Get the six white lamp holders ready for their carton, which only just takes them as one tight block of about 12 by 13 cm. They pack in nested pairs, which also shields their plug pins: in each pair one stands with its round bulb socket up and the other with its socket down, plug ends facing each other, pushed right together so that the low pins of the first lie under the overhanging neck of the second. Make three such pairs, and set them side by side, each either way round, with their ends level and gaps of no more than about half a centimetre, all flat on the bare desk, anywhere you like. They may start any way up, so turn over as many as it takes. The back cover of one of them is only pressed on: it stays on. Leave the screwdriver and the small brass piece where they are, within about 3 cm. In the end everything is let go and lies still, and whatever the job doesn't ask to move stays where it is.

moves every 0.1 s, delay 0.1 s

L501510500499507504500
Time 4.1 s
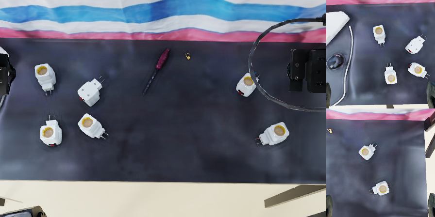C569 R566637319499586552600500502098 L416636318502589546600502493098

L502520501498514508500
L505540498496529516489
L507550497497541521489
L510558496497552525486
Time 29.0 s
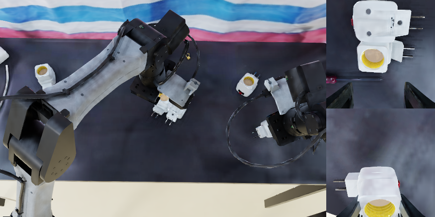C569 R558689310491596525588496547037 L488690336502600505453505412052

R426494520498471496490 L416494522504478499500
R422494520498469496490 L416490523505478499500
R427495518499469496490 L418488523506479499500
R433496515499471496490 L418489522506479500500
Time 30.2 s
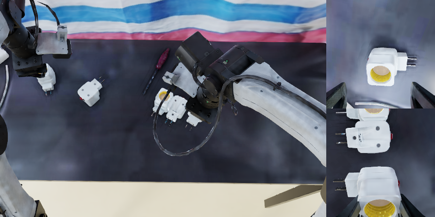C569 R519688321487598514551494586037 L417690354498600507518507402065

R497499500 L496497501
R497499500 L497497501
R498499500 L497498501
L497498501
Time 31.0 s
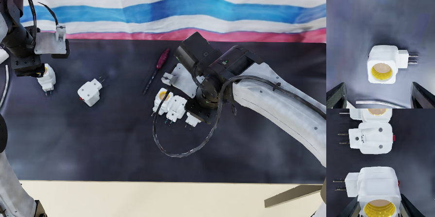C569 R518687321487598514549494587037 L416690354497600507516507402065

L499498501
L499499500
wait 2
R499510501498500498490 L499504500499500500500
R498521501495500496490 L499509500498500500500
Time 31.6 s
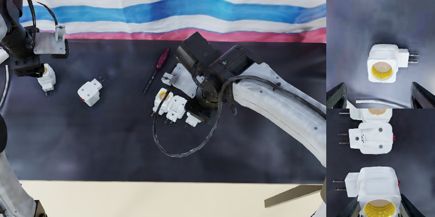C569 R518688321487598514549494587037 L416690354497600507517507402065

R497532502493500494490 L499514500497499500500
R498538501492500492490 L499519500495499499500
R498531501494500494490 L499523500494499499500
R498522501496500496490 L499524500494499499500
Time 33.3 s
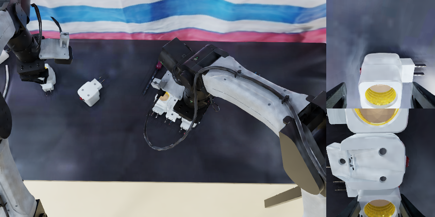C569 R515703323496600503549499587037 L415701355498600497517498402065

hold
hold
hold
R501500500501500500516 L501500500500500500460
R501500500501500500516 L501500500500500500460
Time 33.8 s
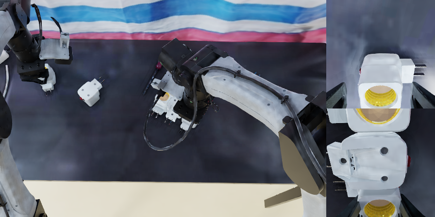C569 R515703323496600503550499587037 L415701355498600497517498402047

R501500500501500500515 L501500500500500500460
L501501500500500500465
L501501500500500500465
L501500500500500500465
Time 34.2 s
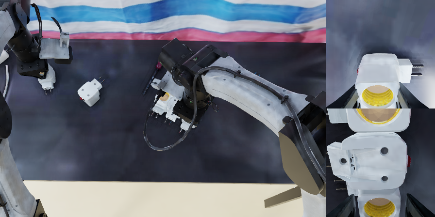C569 R515703323496600503550499587052 L415701355498600498517498402036

R501491500502500502500 L501488499503500500490
R500481501504500504500 L501476498506500501490
R497464502509500509500 L504458499513500500490
R493448504513500515500 L508440500520501498490
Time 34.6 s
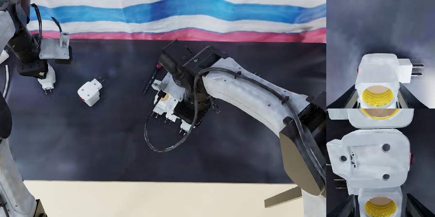C569 R515702323495600504550499587052 L415700354498600499517499401036

R487443501515501525500 L522437497529505492490
R482446499516501533500 L535444494534510486490
R479453492515500542500 L552456481538518479490
R475455489515499549500 L564460477542524474490
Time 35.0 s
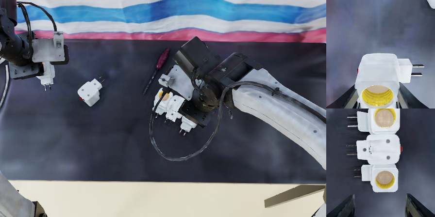C569 R514687318471594519550498587052 L422685346509597524513522403036

R474452488517495555500 L573458473547531471490
R472446488519493559500 L579452473551536470490
R471440487522488559506 L581448472553541471490
R471435485524484559506 L581447469554544471490
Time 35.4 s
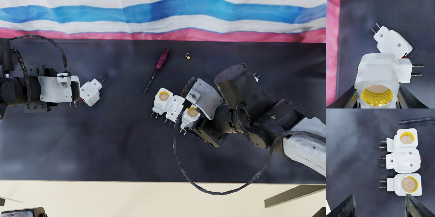C569 R513682309432568528546511588054 L440680330545575549499555416036

R474433483527481555508 L579445465555546473490
R479433480528479552505 L578444460555548475490
R484437479528479545508 L576443455556549477490
R488441479527479540505 L574444451556550478490
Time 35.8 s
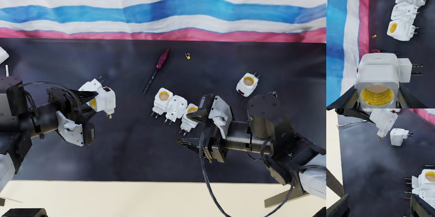C569 R508674302406526523527511596064 L462674317582536544489586450036

R492453484522483530512 L566451450550546481490
R495464488518487522510 L559457452545542483490
R498471494513493515505 L544466462534532486490
R500480498509496509500 L530475471524523490490
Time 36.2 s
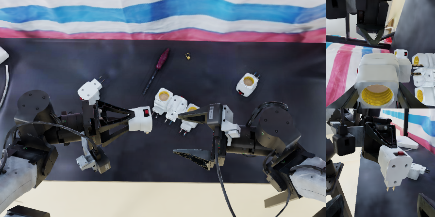C569 R506668298401503512512502599076 L481669304599510511492599488036

R502486500506498506500 L514479482516512493490
R502490501504499504500 L506483489511506495490
R502493502503500503500 L502487494507503496490
R502495502503500502500 L501491496505502497490
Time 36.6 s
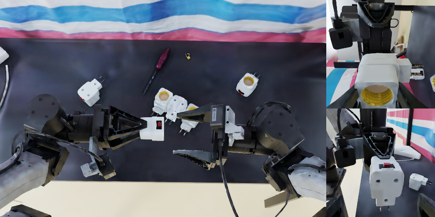C569 R506666298401500510510500599076 L484665301600504502496600500036

R502495502502500502500 L501493496503501498490
R502496502 L501493496503500498490
R501498502 L501495497
L500496497
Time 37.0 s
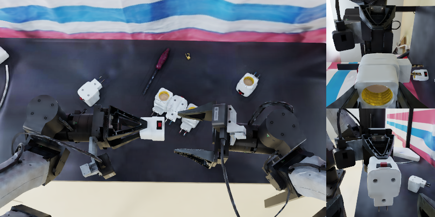C569 R506665298401498510510498599076 L485665301600503501497600502036

L500497499
L500498500
hold
hold
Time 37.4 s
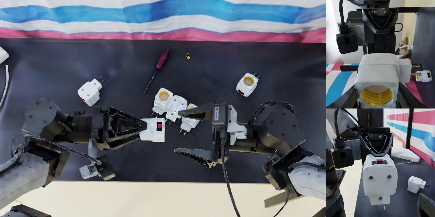C569 R506665298401498510510498599076 L485664300600502500498600503036

hold
R492498500500499500500
R485496501500497500500
R479496501500495500500
R475493502501495501500
R477494500500495501500
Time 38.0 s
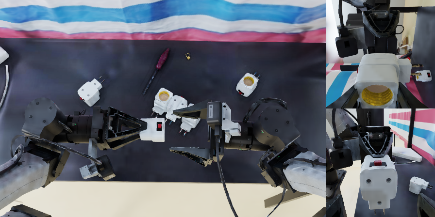C569 R502665299400498507507499600076 L485664300600502501498600503036

R478495500501495501500
R485494500501497501500
R490493500
R494493499
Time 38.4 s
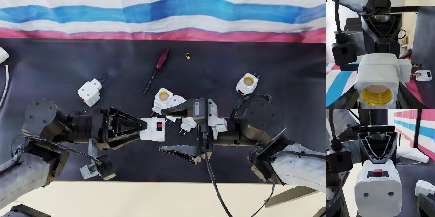C569 R498666299400499503503500600076 L485664300600502501498600503036

R495493499
R495493500
R496494500
R498496501
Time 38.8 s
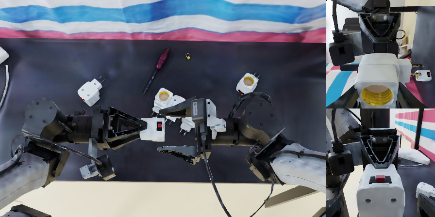C569 R497664299400498502502499600076 L485664300600502501498600503036

hold
hold
hold
R500500500500500500460
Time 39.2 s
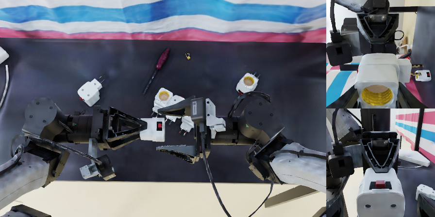C569 R497664299400498502502499600076 L485664300600502501498600503036

R500500500500500500460
R500500500500500500460
R500500500500500500460
R500500500500500500460
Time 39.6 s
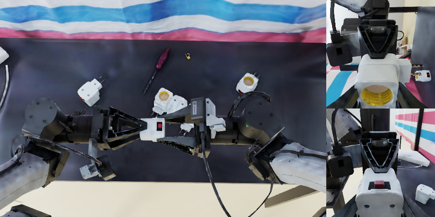C569 R497664299400498502502499600042 L485664300600502501498600503036

R500500500500500500460
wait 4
L500500500500500500524
L500500500500500500524
L500500500500500500522
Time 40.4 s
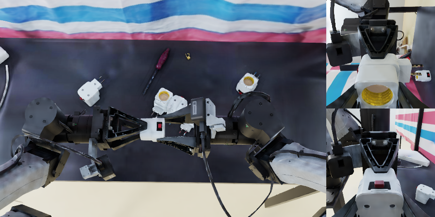C569 R497664299400498502502499600042 L485664300600502501498600503058

hold
hold
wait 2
R510504500499501498490 L488501498498501501500
R520508500497501496490 L476502497497502501500
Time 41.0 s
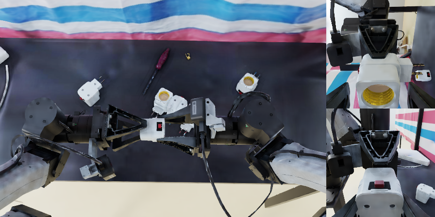C569 R497664299400498502502499600042 L485664300600502501498600503059

R525519501499505488490 L468510503484496502500
R526529501502509480490 L466518508471491503500
R520533497506508475490 L473523510463487504500
R517538498507507472490 L478524513459484504500
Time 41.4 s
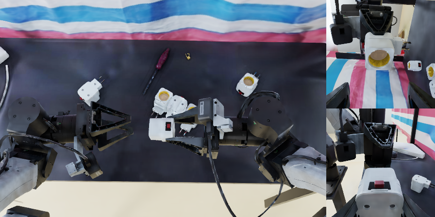C569 R502665299401509508508496600042 L474666303599505512496599487059

R516540499508505471490 L482526515457481505500
R515536500509504471490 L482528519456478506500
R517534498517498463490 L475529527449469509500
R521533497523493455490 L468531533441462512500
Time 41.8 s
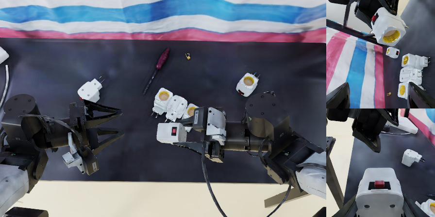C569 R506674299407534515510486598042 L470672307594519527496587450059

R524532497527484447490 L462534536436455515500
R530536495528477441490 L458539534434452518500
R533543494525467436490 L455543529434449522500
R537547492522460432490 L454545526436448525500
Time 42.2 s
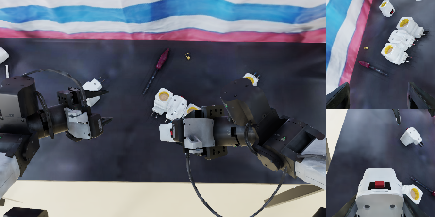C569 R506676301430569516480459589042 L461677321572555543516548414059

R535543492517456437490 L455541522441449529506
R534535492513454443490 L454538521446449532506
R530525493508461457490 L457532519454454532505
R526518494505468468490 L460527517461458532500
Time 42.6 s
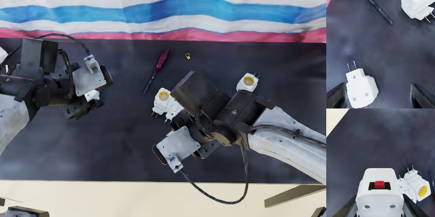C569 R508685302470595510429471564042 L453685333532591528548510413065

R522511494501480479490 L470520511472468525505
R516507494500488487490 L480514508481476518500
R512505494498493492490 L487508500489485511500
R510505493498495494490 L492504497493491506500
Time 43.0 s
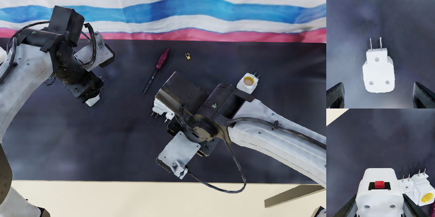C569 R510686302480598510417478552042 L448690339506599513567505426070

R510505494497496495490 L495502497496495503500
R509505494497497495490 L498501499497497501500
R509505494497498495490 L499501501498498500500
R509505494497498495490
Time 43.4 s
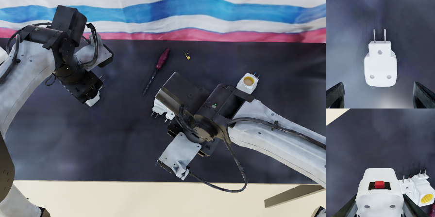C569 R511686302481598509416479550042 L447690338503599510569505428070

R508504495498498496490
R506503496498499497490
R504503498
R502502499
